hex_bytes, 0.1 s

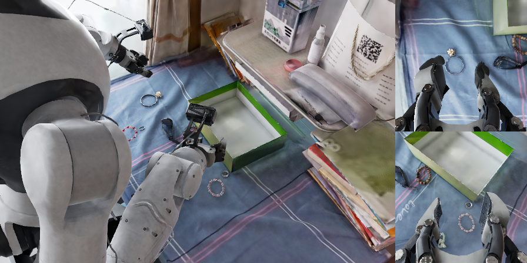R 47 751 588, 36 53 77, 92 -9 -38, 59. L -160 754 894, 59 75 30, 46 -1 -89, 41. Camera 920, 1 77 64, 100 -1 0

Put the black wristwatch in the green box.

81A7708678857B97AB84B76C7F77FC8097A97F7AA3
